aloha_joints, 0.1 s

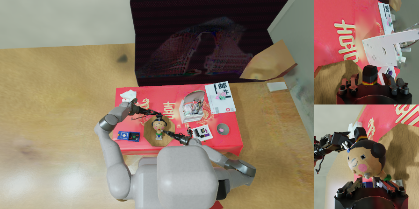R joints -53 42 -27 96 108 -9 -6, 385 -11 153, 47 77 -43, -7 -45 -89, 24. L joints -13 -68 107 -45 -131 33 50, 541 41 164, -1 -83 -55, -20 -54 82, 56. Camera 37 33 1491, 41 0 -91, -3 -100 -2
[-0.229, -1.179, 1.862, -0.790, -2.293, 0.574, 0.874, 0.64, -0.927, 0.735, -0.478, 1.671, 1.893, -0.166, -0.106, 0.27]

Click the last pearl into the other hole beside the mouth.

[-0.274, -1.134, 1.874, -0.871, -2.294, 0.560, 0.808, 0.64, -0.946, 0.712, -0.479, 1.698, 1.895, -0.160, -0.114, 0.26]
